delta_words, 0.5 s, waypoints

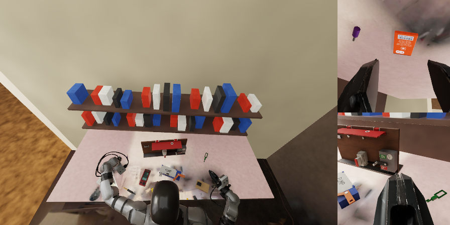R 291 838 294, -50 6 86, 87 1 50, 0. L -359 958 400, -20 90 39, -72 14 -68, 53. Camera 1021, 2 72 70, 100 -3 0

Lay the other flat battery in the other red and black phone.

R right 0 tipaway 0 L left 11 down 4 away 11 tipnear 2 cw 3 tipleft 8 open 1
